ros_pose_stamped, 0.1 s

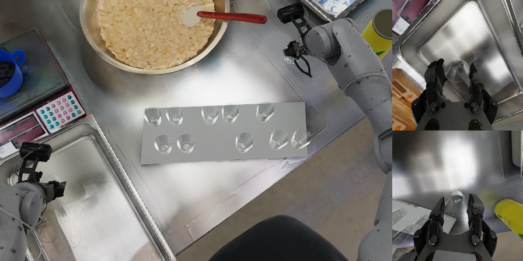R 568 -511 113, 42 -5 -91, -13 -99 0, 53. L 557 285 131, 34 -17 -92, -57 -82 -6, 54. Camera 194 53 1194, 27 -16 -95, -51 -86 0
right_pose: {position: {x: 0.5679, y: -0.5109, z: 0.1128}, orientation: {x: 0.974, y: -0.062, z: 0.217, w: 0.013}}
right_gripper: {position: 0.0531}
left_pose: {position: {x: 0.5572, y: 0.2855, z: 0.1313}, orientation: {x: 0.933, y: -0.301, z: 0.192, w: 0.028}}
left_gripper: {position: 0.0543}

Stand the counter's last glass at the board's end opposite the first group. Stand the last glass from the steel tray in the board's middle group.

right_pose: {position: {x: 0.5577, y: -0.5046, z: 0.1119}, orientation: {x: 0.975, y: -0.041, z: 0.217, w: 0.009}}
right_gripper: {position: 0.0121}
left_pose: {position: {x: 0.5493, y: 0.2493, z: 0.1341}, orientation: {x: 0.921, y: -0.337, z: 0.191, w: 0.036}}
left_gripper: {position: 0.0131}
